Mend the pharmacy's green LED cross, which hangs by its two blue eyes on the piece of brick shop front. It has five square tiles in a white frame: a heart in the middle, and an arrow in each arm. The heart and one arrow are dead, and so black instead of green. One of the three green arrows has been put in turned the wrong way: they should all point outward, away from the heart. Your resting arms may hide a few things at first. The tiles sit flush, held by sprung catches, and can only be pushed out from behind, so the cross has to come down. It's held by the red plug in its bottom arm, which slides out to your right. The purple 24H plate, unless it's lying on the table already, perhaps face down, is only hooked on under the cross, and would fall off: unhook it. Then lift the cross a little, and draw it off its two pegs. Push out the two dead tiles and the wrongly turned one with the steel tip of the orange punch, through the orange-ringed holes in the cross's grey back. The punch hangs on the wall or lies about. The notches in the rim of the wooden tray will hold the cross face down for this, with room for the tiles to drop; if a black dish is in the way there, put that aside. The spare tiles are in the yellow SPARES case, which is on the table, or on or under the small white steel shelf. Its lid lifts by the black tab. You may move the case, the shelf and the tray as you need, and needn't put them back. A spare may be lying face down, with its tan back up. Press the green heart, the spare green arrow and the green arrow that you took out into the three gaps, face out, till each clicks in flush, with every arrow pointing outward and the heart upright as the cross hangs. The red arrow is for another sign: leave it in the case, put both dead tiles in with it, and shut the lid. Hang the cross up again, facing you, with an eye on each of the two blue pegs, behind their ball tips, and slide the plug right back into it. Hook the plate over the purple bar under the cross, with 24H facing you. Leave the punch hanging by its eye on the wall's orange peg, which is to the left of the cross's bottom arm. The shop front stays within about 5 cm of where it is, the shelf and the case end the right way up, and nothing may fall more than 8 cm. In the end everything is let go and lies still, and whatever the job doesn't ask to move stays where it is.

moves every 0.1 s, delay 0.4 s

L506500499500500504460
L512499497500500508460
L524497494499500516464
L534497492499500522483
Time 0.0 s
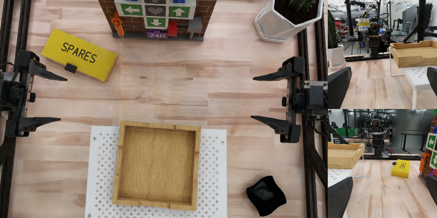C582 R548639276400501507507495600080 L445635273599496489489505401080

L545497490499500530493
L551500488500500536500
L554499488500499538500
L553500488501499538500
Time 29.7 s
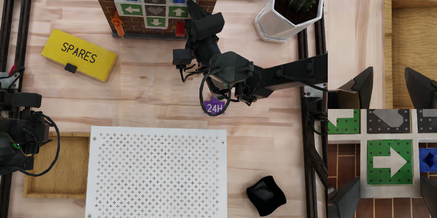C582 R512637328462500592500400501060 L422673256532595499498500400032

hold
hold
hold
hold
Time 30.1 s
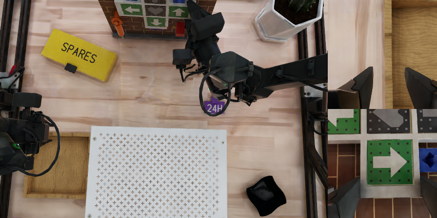C582 R512637328462500592500400500060 L422673256532595499498500400032

R500498500 L504495501500502499540
R500495500 L507490502500505498540
R500495500 L515478505501510495532
R500495500 L522469508502515492513
R500496500 L528457512505519488500
R500497500 L531450515507522485500
R500498494 L532446517510522483500
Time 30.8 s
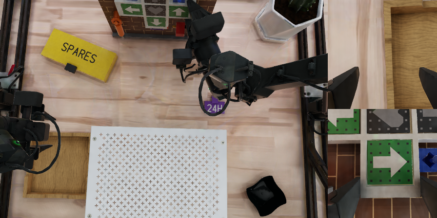C582 R512636328462501592499400501060 L425669257535594497492500400072

R500498489 L532446518513522482500
R499499479500499501490 L532447517516521482500
R499499473 L534448520519519481500
R494496466503490497490 L532456518521517482500
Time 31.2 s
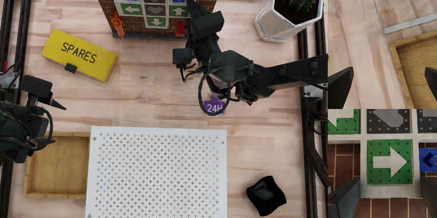C582 R512636327461501592498400501060 L437651262550586492465512407075

R490491466506483493490 L528464516521514484500
R484487466511476491490 L520477510515509490500
R480484466513474492490 L513485507510505493500
R478482468515474493490 L506494503504502497500
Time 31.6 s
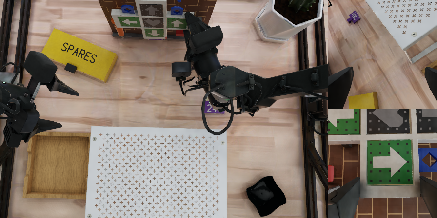C582 R511635317458500591498400499060 L451631269569572495449543426075

R477480468516475494490 L502499501
R476480469518476495490
R475479468519476497490
R475478470520477499490
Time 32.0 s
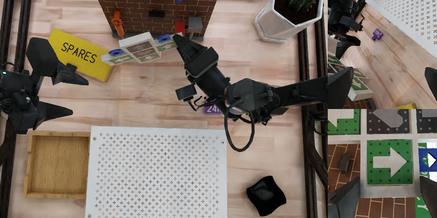C582 R503631304428495570487403480060 L458624272576564498448560439075

R475477469521478500490
R475477470522479501490
R476478471522479503490
R477479471522480504490
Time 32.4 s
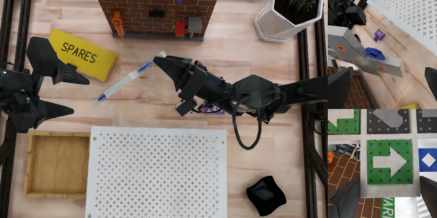C582 R492624291409487539492412454060 L458624272576565498448560439075

R479481472522481505490
R485484480516487505490
R491490487511491504490
R496494495505496502490
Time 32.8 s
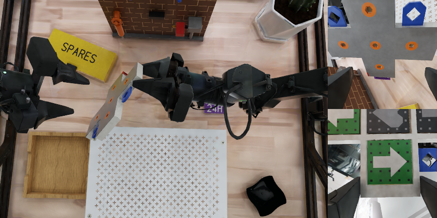C582 R481616280402480505511429430060 L458624272576565498448559439075

R499496499
R500497501
R500497501
R501497500
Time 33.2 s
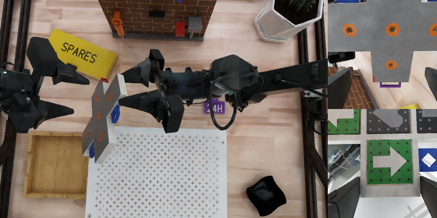C582 R477613273404477485526443422060 L458624272576565498448559439075

R501498500
hold
hold
hold
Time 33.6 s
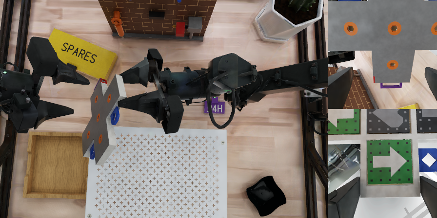C582 R476612273404477486525443422060 L458624272576565498448559439075

L503504500
L506508499
L510513500500501499500
L512515500
L513514499
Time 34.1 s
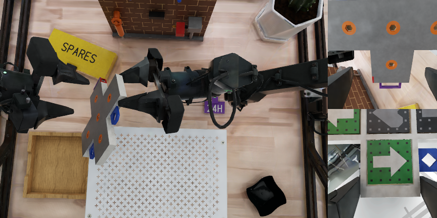C582 R477612273404476486526443422060 L458624272576565498448559439075

L512511499
L510509500
L509507500
L505504500500500500460
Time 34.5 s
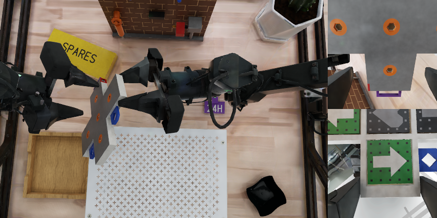C582 R477612273404476486526443422060 L462630272577564497448560439075

L502501500500500500460
L500500500500500500460
L500500500500500500460
L500500500500500500460
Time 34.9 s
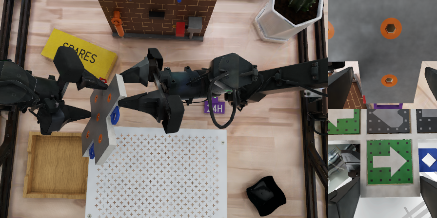C582 R477612273404476486526443422060 L465633272577564497448560439064

L500500500500500500460
hold
hold
hold
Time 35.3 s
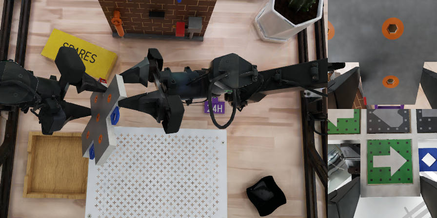C582 R477612273404476486526443422060 L466632272577564497448560439061

hold
hold
R500499501500500500516
R500500500500500500516
R500499500500500500514
R499502500
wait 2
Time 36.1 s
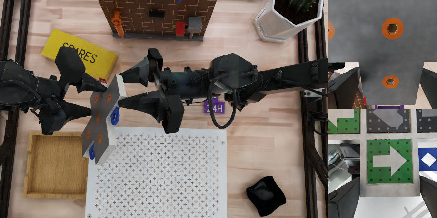C582 R477611273404475486526443422073 L465633272576565497448559439061

hold
R504501500
R509504502
R519508503
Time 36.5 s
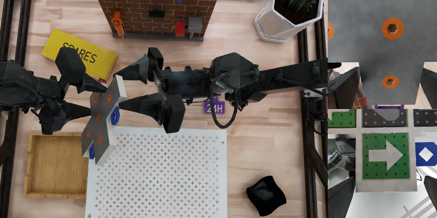C582 R477611273404475486526443422075 L465633272576564497448559439061

R528508505
R528507507500502499500 L495503498503504502490
R525504508499503498500 L489505495507508503490
R525495518499506495500 L479509490513516507490
R526490528499509493500 L472514486517521509490
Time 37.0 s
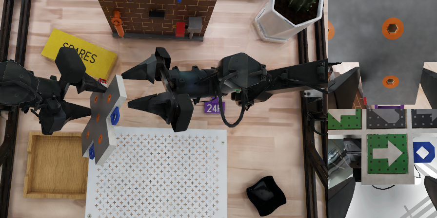C582 R484614274404476486525443422075 L465633272576564497448560439061

R521485531499510492500 L469517483519525510490
R517485529498509493500 L471518482520526510490
R512487521499506495500 L474520481520527509490
R509491514499504497500 L475522480519527509490
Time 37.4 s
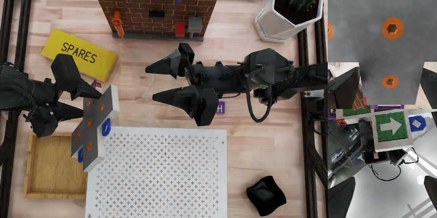C582 R494612281402481494516441421075 L458636269570571493433563461061

R504496505 L478522480518527508490
R501499502 L480522480517528508490
L483524480517528508490
L485525480517529508490
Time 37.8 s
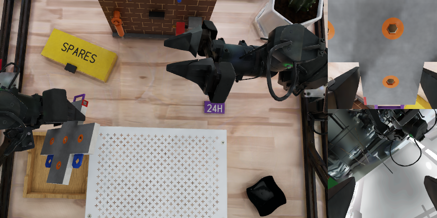C582 R500607290401489504504438421075 L447643261557581489419558506061

L487525480516529508490
L489525479516529508490
L492525479515530508490
L495524480514530507490
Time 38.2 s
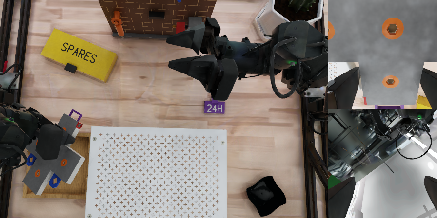C582 R500607290401489504504438421075 L440652253544589488424543549061

L498524480513530507490
L500523479513531507490
L502523480512531507490
L503522481512530508490
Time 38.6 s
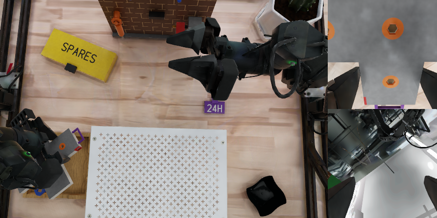C582 R500607290401489504504438421075 L437661245530595493449522583061

L504516487509522506490
L504511491506516504490
L501506497503507502490
L500503499
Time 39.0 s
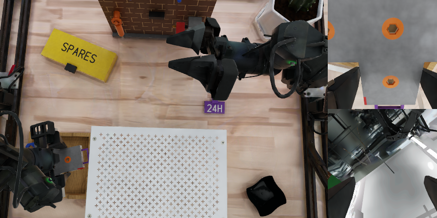C582 R500607290401489504504438421075 L437670236518598498488504599061

hold
hold
hold
hold
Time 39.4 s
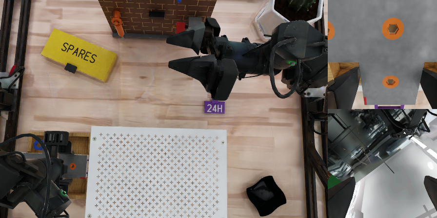C582 R500607290401489504504438421075 L438673234514599501501499600061

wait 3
L500505500
L502509499
L502513499499499501490
L501514499
L501513500
L500511500
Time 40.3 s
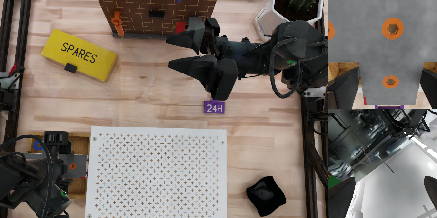C582 R500607290401489504504438421075 L438675234514599502501498600061

L500505500500500500516
L500502500500500500516
L500500500500500500514
hold
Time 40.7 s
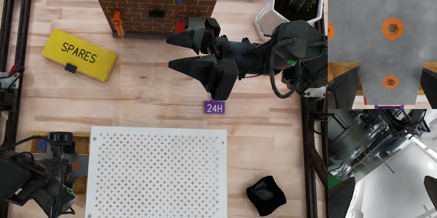C582 R500607290401489504504438421075 L438680234513599501500499600061

hold
hold
hold
hold
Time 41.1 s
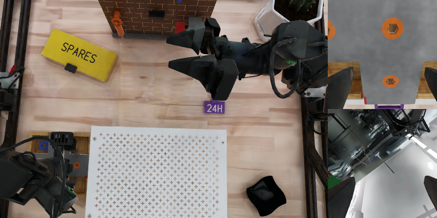C582 R500607290401489504504438421075 L438681234513599501500499600075

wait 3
L499493500
L498487500
L497474502499497499500
L496466504499494499500
L498469510495481496460
L499478517493470493460
L501485522491463492470
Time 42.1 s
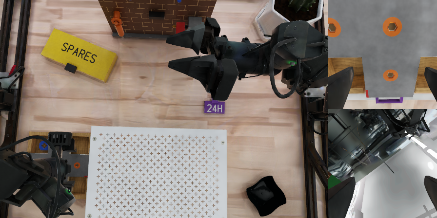C582 R500607290401489504504438421075 L438675234513599501500499600075

L503487525491461492489
L504491527490461491500
L504492528489461491500
L505494530488461490500
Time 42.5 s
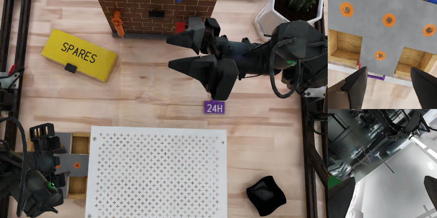C582 R500607290401489504504438421075 L437665240522598499465509593036

L506495531488461490500
L507498532488461490500
L507499532487462489500
L508501534486462489500
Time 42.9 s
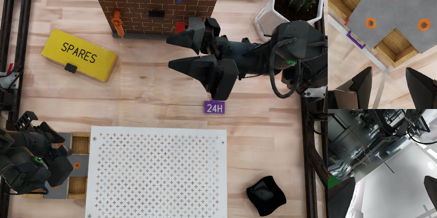C582 R500607290401489504504438421075 L439661251534594500425528560034

L509501535486463488500
L509502535485464487500
L509503535485464487500
L510504536485464486500
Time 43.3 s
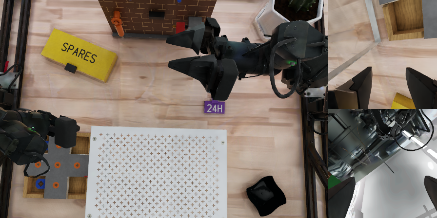C582 R500607290401489504504438421075 L442661264547588506412546508034

L510504537485464485500
L511504538484464484500
L510504538483465484500
L510505539484467483500
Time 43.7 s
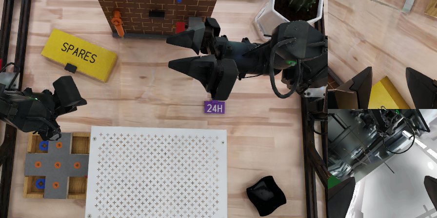C582 R500607290401489504504438421075 L446662278557581516431557456034

L511504539484467481500
L511503539484467480500
L511502538484468479500
L511501538484469478500
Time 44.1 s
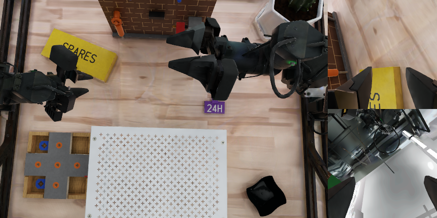C582 R500607290401489504504438421075 L450664293563572528475553419034

L511500538484469478500
L511499536485471477500
L510498535487473478500
L507497525491481484500
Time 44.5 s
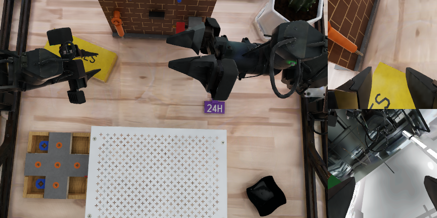C582 R500607290401489504504438421075 L455665308566561543528533410034

L505498516494488489500
L503499506497495495500
L501499502
hold
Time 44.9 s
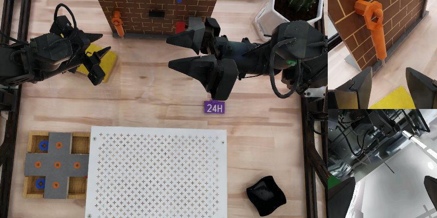C582 R500607290401489504504438421075 L459664321563552557565504424034

hold
hold
hold
hold
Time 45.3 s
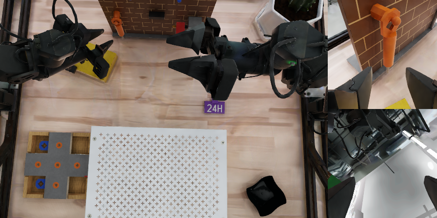C582 R500607290401489504504438421075 L460665322563551559568500427034

L503502503
L507505506
L511507510501500499500
L514509512
L513509511
L511509509
L508507508
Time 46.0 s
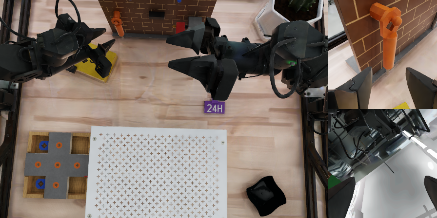C582 R500607290401489504504438421075 L462666324563551559568500427034

L508504507
L504503504500500500466
L501501501500500499466
L500501500500501500479
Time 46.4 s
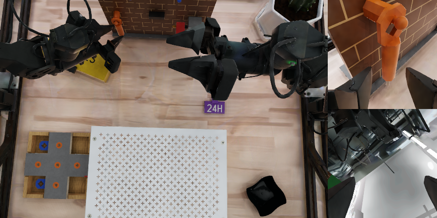C582 R500607290401489504504438421075 L467670328563550559568500427034

L499501500500500500485
L500500500500500500485
L500501500500500500485
hold
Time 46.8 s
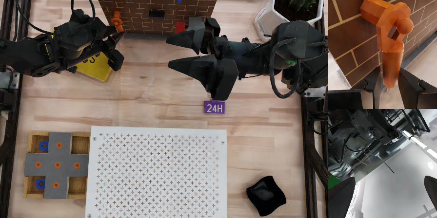C582 R500607290401489504504438421075 L468670329564550559568499427015

hold
hold
hold
hold
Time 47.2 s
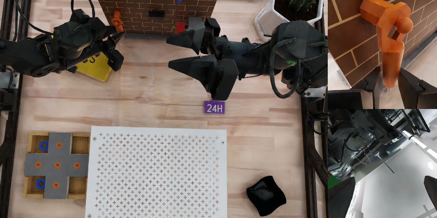C582 R500607290401489504504438421075 L468670329564549559568500427015

hold
L500498500
L500495500
L500496500
L500498500
L500498494
L500499487
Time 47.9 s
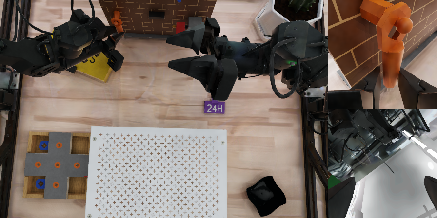C582 R500607290401489504504438421075 L468670329563550559568500427015

L500498475500502500490
L500497466500504500490
L501490454500518500490
L501485445500531501490
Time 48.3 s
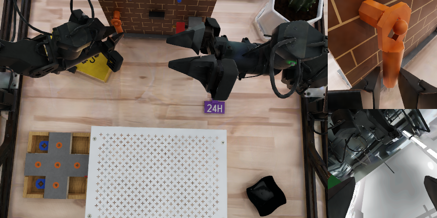C582 R500607290401489504504438421075 L468669327564550559568500427015

L496483440501540501490
L490484437501542500490
L483487438501542500490
L479489437501543500490
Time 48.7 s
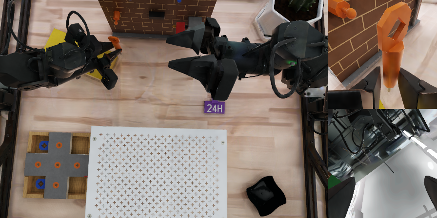C582 R500607290401489504504438421075 L468666310575550543550500413015

L473494438501543500490
L469495438501543500490
L465499438501543500490
L462500438501543500490
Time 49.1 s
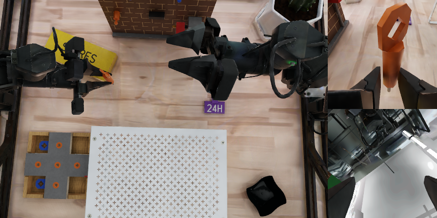C582 R500607290401489504504438421075 L462661285586551494493500400015

L461502438501542500490
L462503439500541500490
L464505438500541499490
L465506437500541499490
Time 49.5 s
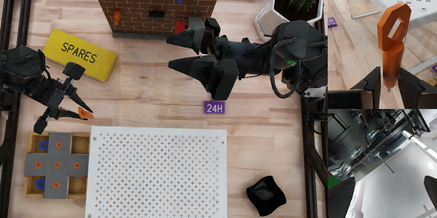C582 R500607290401489504504438421075 L448660260567551446438499421015

L472505442500536499490
L479504448500532500490
L488503464500522499490
L493502477500514499490
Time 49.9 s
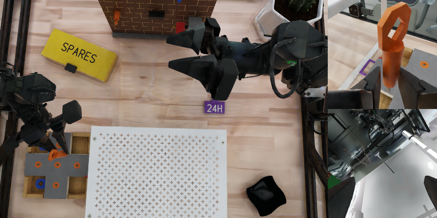C582 R500607290401489504504438421075 L432662236527551418405498468016

L498501490500506500490
L500499497
hold
hold
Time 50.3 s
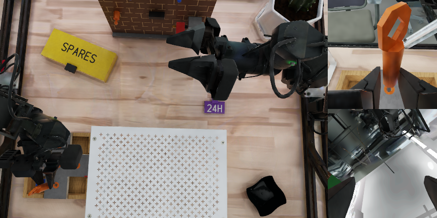C582 R500607290401489504504438421075 L426664221499551414400499500016

hold
hold
L501502500
L502504501
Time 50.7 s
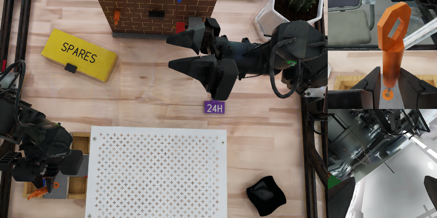C582 R500607290401489504504438421075 L426664220497551414400498503016

L502506501
L500508501
L500508501
L499508500
L500506500
L500505500
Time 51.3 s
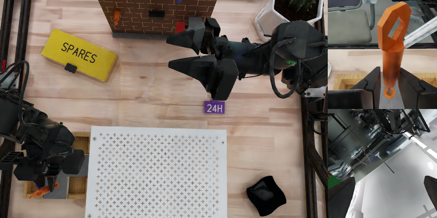C582 R500607290401489504504438421075 L426666220497551414400499503016

L500505500
L500506500
L499504500
L500503500
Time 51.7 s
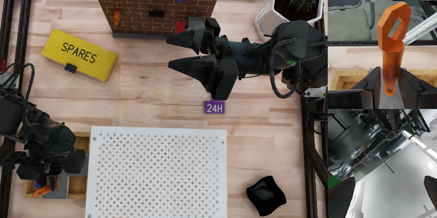C582 R500607290401489504504438421075 L426668220497550414400499503016

L500505501
L500504500
hold
hold
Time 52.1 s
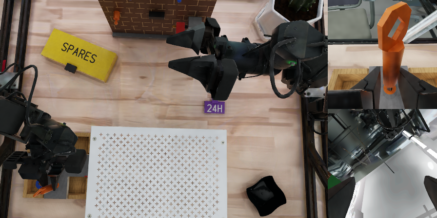C582 R500607290401489504504438421075 L426670220497551414400499503016

hold
hold
hold
hold
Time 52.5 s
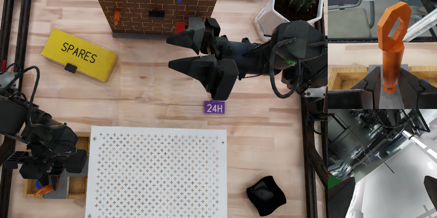C582 R500607290401489504504438421075 L426670220497551414400499503016

L500495500
L500490500
L500482501
L501478502
L500485511
L500492519
L500499526
